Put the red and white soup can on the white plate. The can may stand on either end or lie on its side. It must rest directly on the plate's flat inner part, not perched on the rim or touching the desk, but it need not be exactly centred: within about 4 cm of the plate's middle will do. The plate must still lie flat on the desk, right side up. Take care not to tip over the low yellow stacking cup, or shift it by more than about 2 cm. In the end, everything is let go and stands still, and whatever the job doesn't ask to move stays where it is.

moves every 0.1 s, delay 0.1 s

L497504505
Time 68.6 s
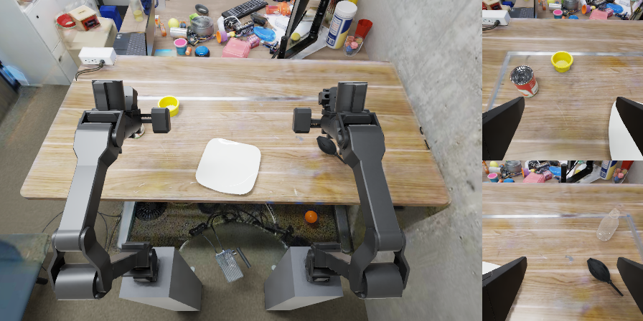C559 R557644376500561579600501499086 L434646376500562578600499500087

L489516517499497500500
L477532532498493500500
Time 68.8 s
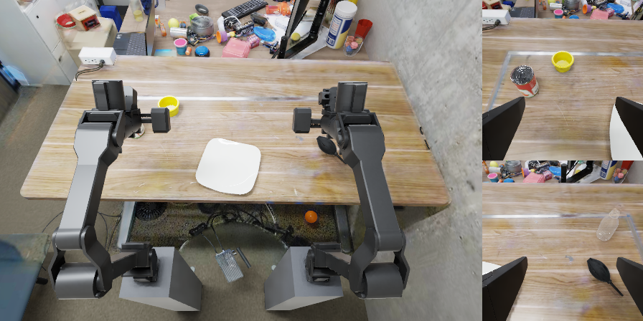C559 R557644376500561579600501499086 L433647377499563578600499501086

L466547541498490500500
L459556540498489500500
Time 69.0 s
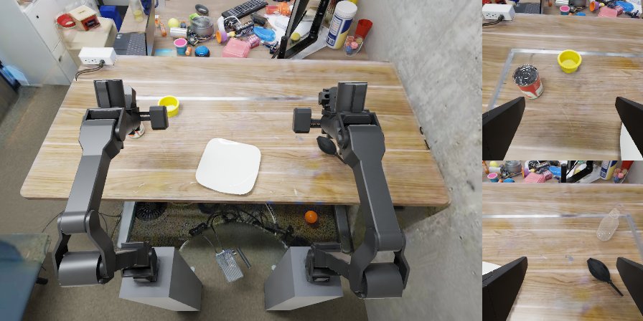C559 R557644376500561579600501499086 L428655384496564577600499506086

L456561533498489500500
L457557525498490500500
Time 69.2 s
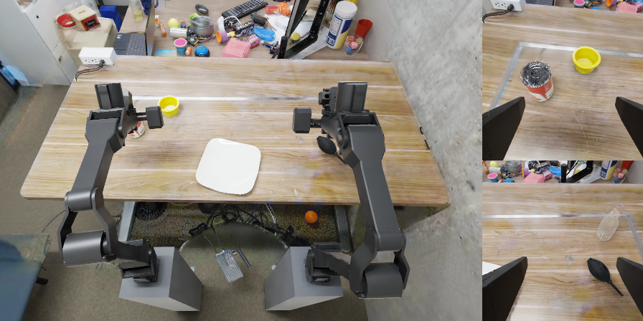C559 R557644376500561579600501499086 L419667391490565575599499514086

L464548516499492500500
L477530508500495500500
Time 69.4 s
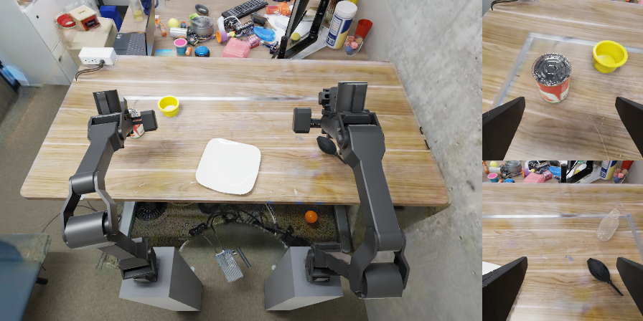C559 R557644376500561579600501499086 L410678395484566573598499521086

L491513502
L498501500
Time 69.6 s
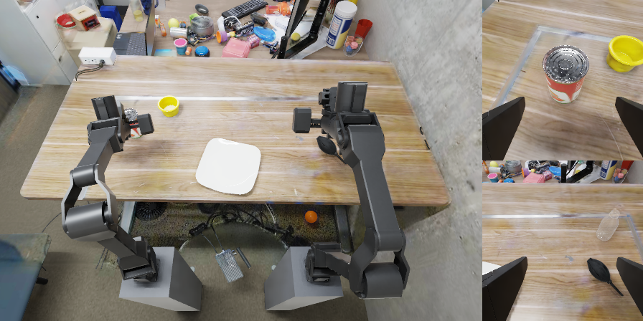C559 R557644376500561579600501499086 L406683396482566573597499524086

L500500500
hold
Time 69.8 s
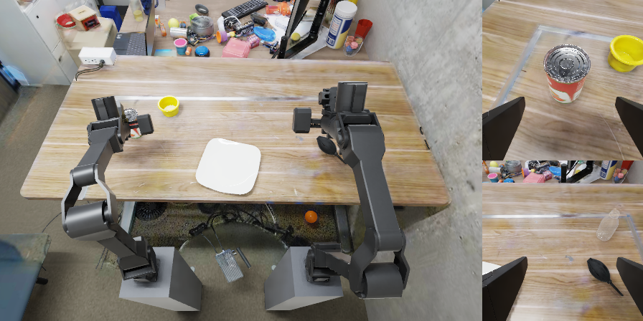C559 R557644376500561579600501499086 L406684396482566573597499524086

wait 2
L499503506
L496512521
L491524536
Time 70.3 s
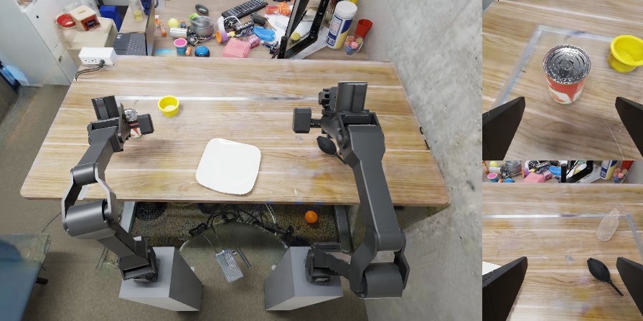C559 R557644376500561579600501499086 L406685398482566573597499524086

L489534543
L489535540
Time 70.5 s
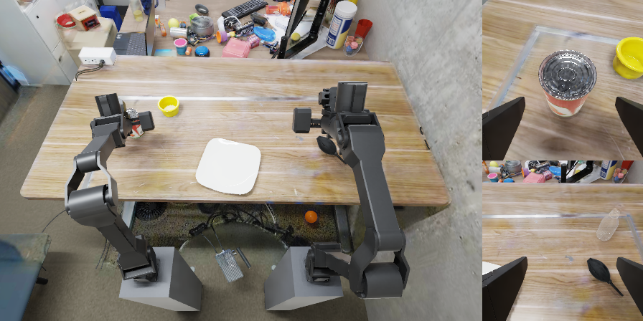C559 R557644376500561579600501499086 L404690406482566573597499524086

L493525527
L497511512
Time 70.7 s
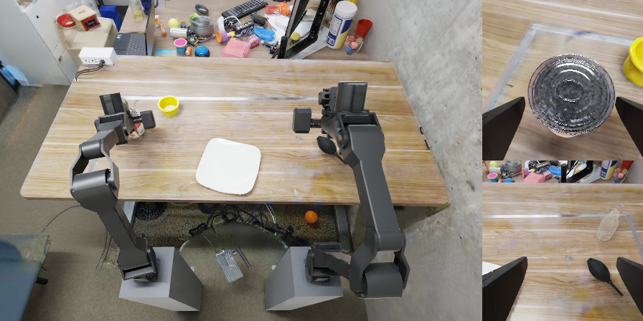C559 R557644376500561579600501499086 L402697413482566573597499524086

L500502503
hold
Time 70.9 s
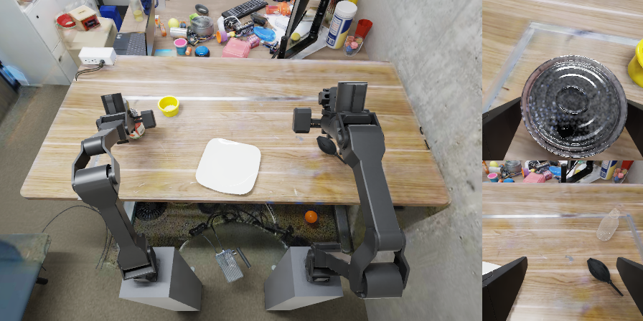C559 R557644376500561579600501499086 L402699415482566573597499524086

hold
hold
L500500500500499500460
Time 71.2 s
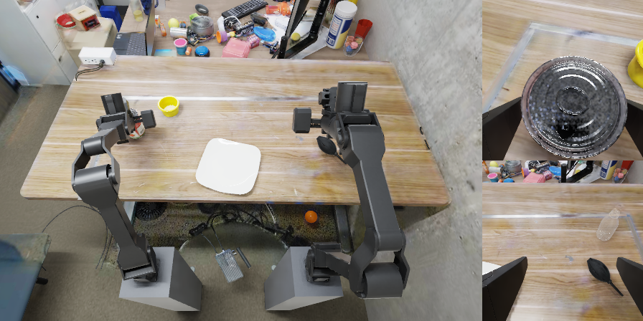C559 R557644376500561579600501499086 L402699415482566573597499524086

L500499500500499500460
L500499500500500500460
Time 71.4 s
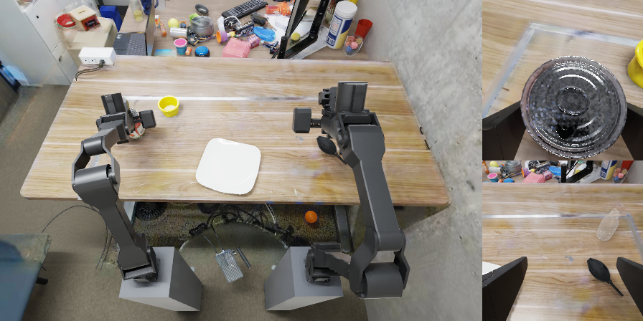C559 R557644376500561579600501499086 L401699415482566573597500525068

L500499500500500500460
L500499500500500500460
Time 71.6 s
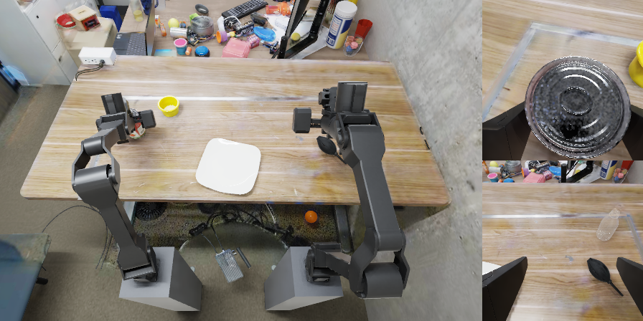C559 R557644376500561579600501499086 L401699415482566572597500525063

L500499500500500500460
L500480501
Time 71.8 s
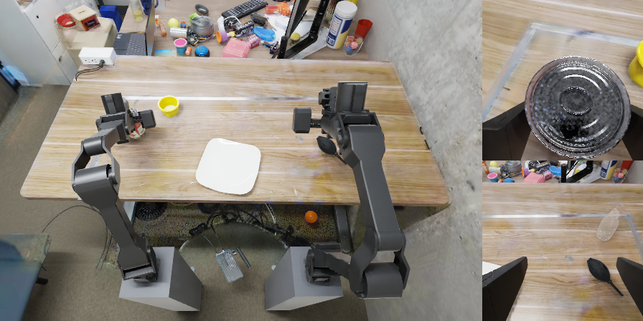C559 R557644376500561579600501499086 L401699415482566572597500525063

L500461500
L510455497
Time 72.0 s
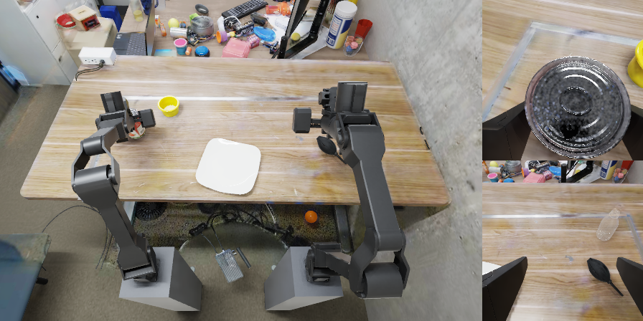C559 R557644376500561579600501499086 L402696414482568571597500525063

L520462493
L515482493
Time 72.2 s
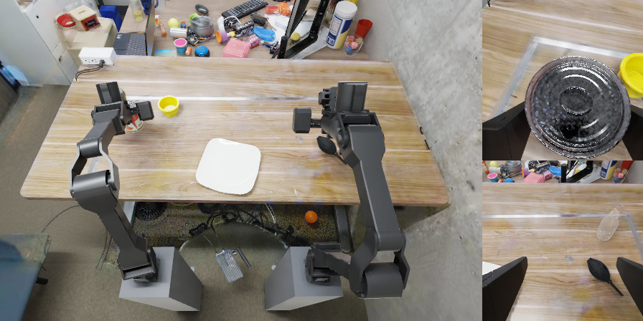C559 R557644376500561579600501499086 L404687414482567572597500524063

L505491498
L498498500
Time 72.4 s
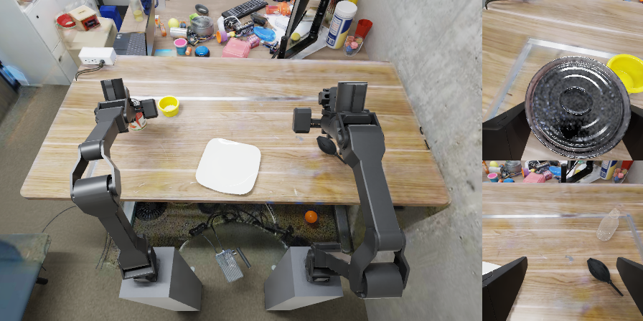C559 R557644376500561579600501499086 L407684413482567572597499524063

hold
L500497501
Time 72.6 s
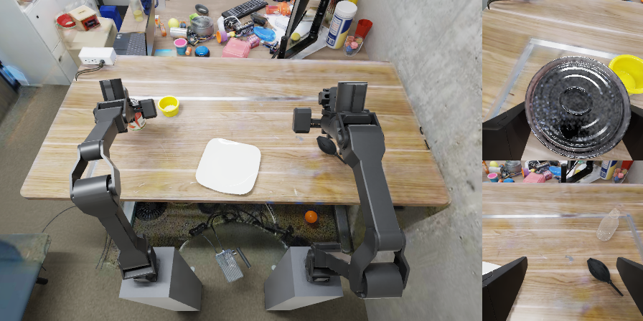C559 R557644376500561579600501499086 L406684413482567572597500525063

L500498501
hold
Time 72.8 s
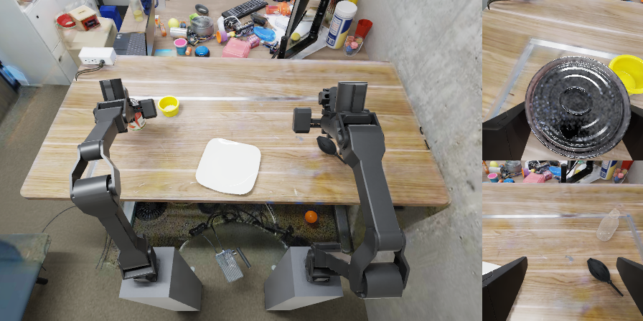C559 R557644376500561579600501499086 L406684413482567572597500525063

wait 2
L508500500500502500490
L531502498500507500490
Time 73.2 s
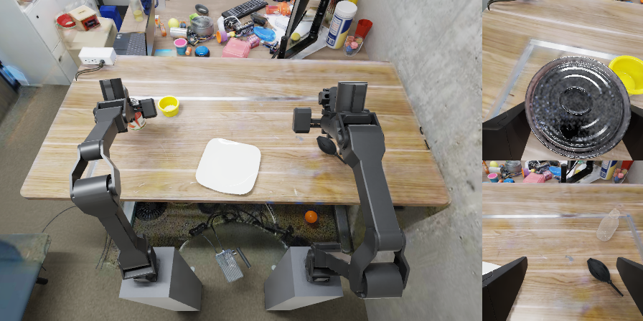C559 R557644376500561579600501499086 L407684413482567572597500524063

L561505494500514500490
L588508487500520500490
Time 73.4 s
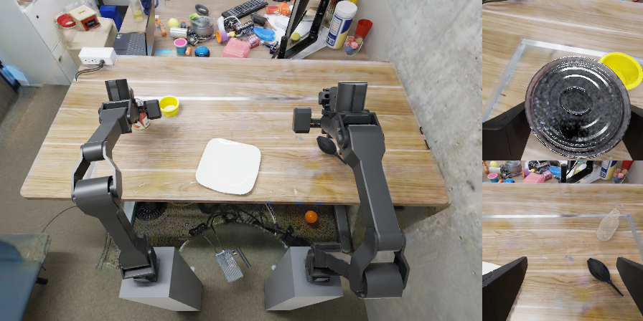C559 R557644376500561579600501499086 L414684413486567573598500519063

L605509476500525500490
L612510462500528500490
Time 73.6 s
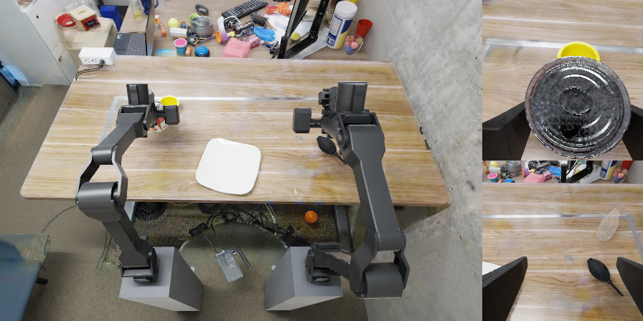C559 R557644376500561579600501499086 L433686410498567574600500503063

L609512450500529500490
L599514441500528500490
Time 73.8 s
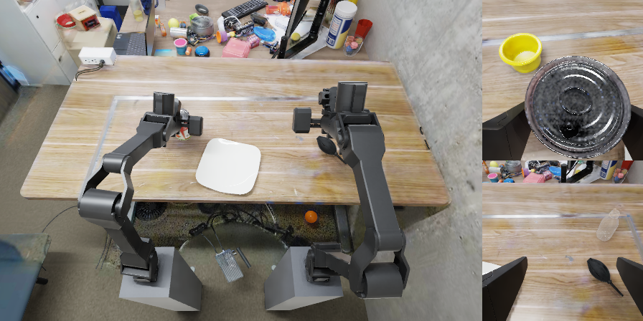C559 R557644376500561579600501499086 L456687402513567573599500483063

L584513438500526500490
L567511441500523500490
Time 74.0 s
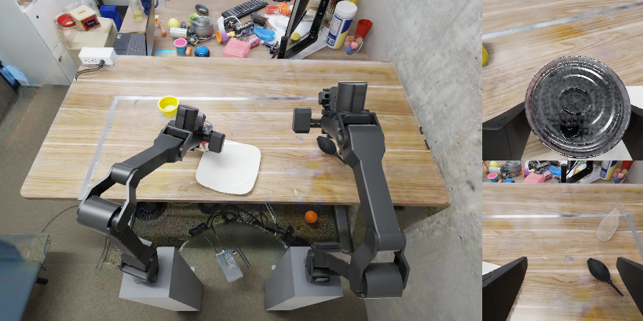C559 R557644376500561579600501499086 L476690390527567570593500464063

L547509452500518500490
L527506470500510500490
